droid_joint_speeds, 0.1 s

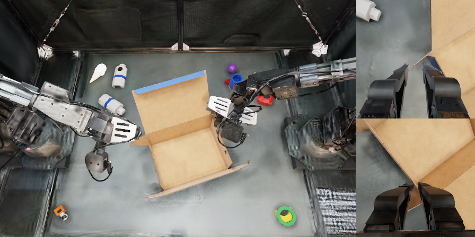R joints -9 -7 37 11 43 -91, 31 -129 104, -9 28 -95, 27 93 25, 8. L joints -15 -11 33 19 64 77, -13 160 153, 25 -16 -96, -20 -97 11, 20. Camera -295 -15 828, 43 2 -90, 1 -100 -2

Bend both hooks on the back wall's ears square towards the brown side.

[-0.13, 0.00, -0.01, 0.01, 0.12, -0.78, 0.82, 0.21, -0.02, 0.19, -0.40, -0.31, 0.89, 0.68]
